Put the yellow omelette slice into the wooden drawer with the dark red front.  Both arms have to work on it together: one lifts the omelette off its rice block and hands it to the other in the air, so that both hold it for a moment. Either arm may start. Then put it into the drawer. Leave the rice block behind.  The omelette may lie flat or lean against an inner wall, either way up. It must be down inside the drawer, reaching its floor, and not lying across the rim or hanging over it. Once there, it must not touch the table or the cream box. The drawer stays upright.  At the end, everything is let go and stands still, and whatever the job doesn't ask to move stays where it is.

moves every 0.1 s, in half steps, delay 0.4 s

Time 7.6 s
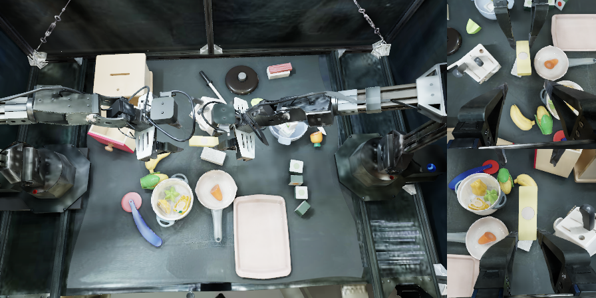C571 R493686320431572495491498600025 L474675318564577503507499400054

R489478507497502506490 L503488505
R489476505499502506490 L505488505
R489476507499504508490 L505486507
R487476504499504508490 L503488505
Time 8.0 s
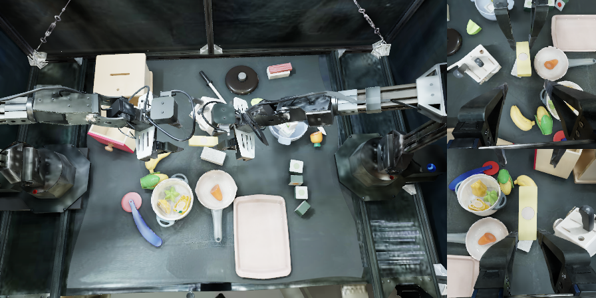C571 R493686320430572495491498600025 L474675318564576503507499400054

R489476505499504508490 L503488505
R489476505497502506490 L503488505
R489476505497502506490 L503488505
R489476505499502508490 L503488505
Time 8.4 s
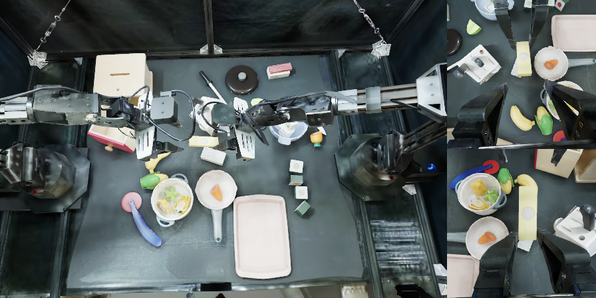C571 R493686320431572495491498600025 L474675318564576503507499400054

R487476506499504508490 L503488505
R489476507499504508490 L503488505
R489478507499504506490 L505490505
R489476507499504506490 L503488505
